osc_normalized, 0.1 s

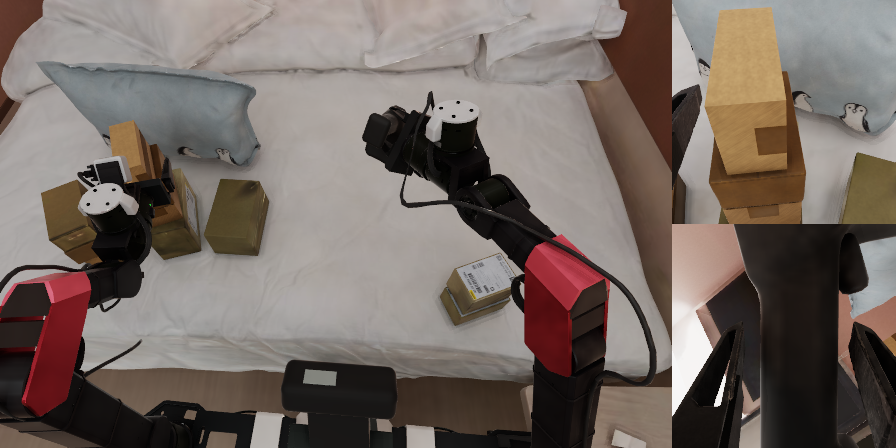R 507 -48 430, 81 51 -27, -50 37 -79, 44. L 438 412 363, 94 31 -11, 31 -95 -3, 97. Camera 3 -6 919, 52 6 -85, 8 -100 -2

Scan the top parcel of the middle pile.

[0.000, 0.000, 0.000, 0.000, 0.000, 0.000, 1.00, 0.003, 0.034, 0.009, -0.001, -0.008, 0.018, -0.94]
